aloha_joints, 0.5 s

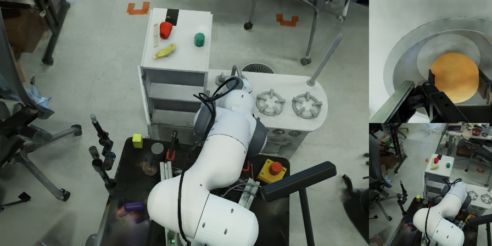R joints -10 101 5 -53 -20 170 12, 701 -56 -388, 29 -2 -96, 8 100 0, 54. Camera -190 7 1106, 45 8 -89, 17 -98 0
[-0.178, 1.756, 0.096, -0.928, -0.341, 2.967, 0.206, 0.62]

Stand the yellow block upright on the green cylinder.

[-0.167, 1.610, 0.059, -1.152, -0.347, 3.047, 0.248, 0.94]
